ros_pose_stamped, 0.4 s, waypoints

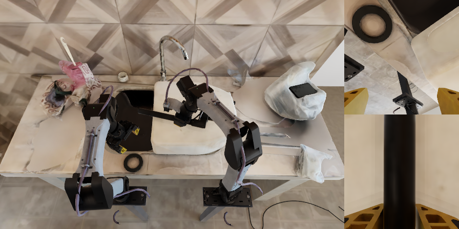R 301 -13 175, 7 35 -93, 96 -29 -3, 26. L 179 191 203, 5 -31 -95, 82 -53 22, 70. Camera -184 8 979, 54 1 -84, 1 -100 0
right_pose: {position: {x: 0.3014, y: -0.0131, z: 0.1748}, orientation: {x: -0.792, y: -0.583, z: -0.136, w: 0.121}}
right_gripper: {position: 0.0263}
left_pose: {position: {x: 0.1794, y: 0.1909, z: 0.2027}, orientation: {x: 0.874, y: 0.458, z: -0.052, w: 0.152}}
left_gripper: {position: 0.0695}

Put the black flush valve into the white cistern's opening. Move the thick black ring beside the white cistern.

right_pose: {position: {x: 0.3025, y: 0.0107, z: 0.1718}, orientation: {x: -0.729, y: -0.651, z: -0.153, w: 0.146}}
right_gripper: {position: 0.0120}
left_pose: {position: {x: 0.2348, y: 0.1859, z: 0.2390}, orientation: {x: 0.772, y: 0.585, z: -0.115, w: 0.219}}
left_gripper: {position: 0.0705}
